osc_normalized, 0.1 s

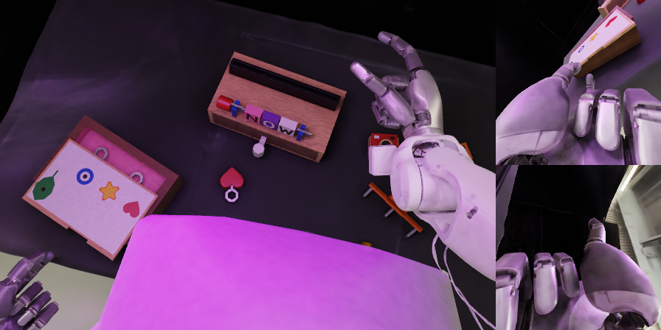R 552 -84 186, 42 91 4, -82 35 45, 95, tips -64 -42 199, -64 -157 197, -26 -77 97, -6 -78 92, 12 -86 82. L 159 362 72, 94 -34 0, 0 0 -100, 20, tips -44 82 193, -43 113 194, -27 81 94, -5 83 90, 13 89 80. Camera 174 24 794, 27 6 -96, 21 -98 0

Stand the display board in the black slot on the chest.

[0.000, 0.000, 0.000, 0.000, 0.000, 0.000, -1.00, 0.000, 0.000, 0.000, 0.000, 0.000, 0.000, 0.000, 0.000, 0.000, 0.000, 0.000, 0.000, 0.000, 0.000, 0.000, 0.022, -0.001, -0.006, 0.000, 0.000, 0.000, 0.56, 0.000, 0.000, 0.000, 0.000, 0.000, 0.000, 0.000, 0.000, 0.000, 0.000, 0.000, 0.000, 0.000, 0.000, 0.000]
